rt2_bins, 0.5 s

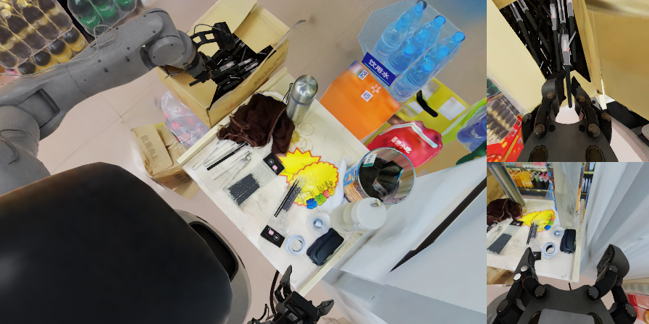R 255 -242 132, 96 13 -26, 13 -99 -2, 121. L 447 339 138, 30 -17 -94, -33 -94 6, 8. Camera 217 -46 1083, 13 15 -98, 72 -70 -1

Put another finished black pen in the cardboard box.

0 128 128 128 128 128 128 0 167 127 129 127 128 119 255
